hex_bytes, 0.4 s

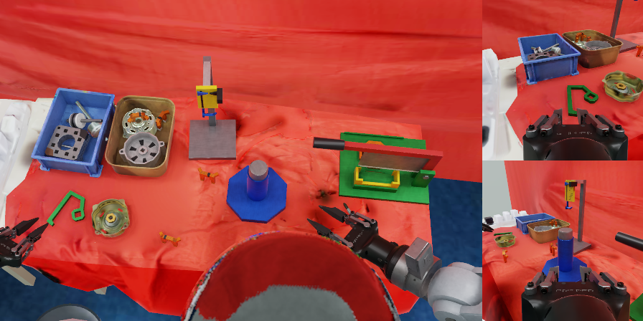R 150 981 391, -70 33 63, 67 0 75, 35. L -432 1078 411, 42 50 76, 88 0 -48, 25. Camera 1107, 0 89 46, 100 0 0

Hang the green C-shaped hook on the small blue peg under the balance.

800800800800800800AA8801801864800800800C36
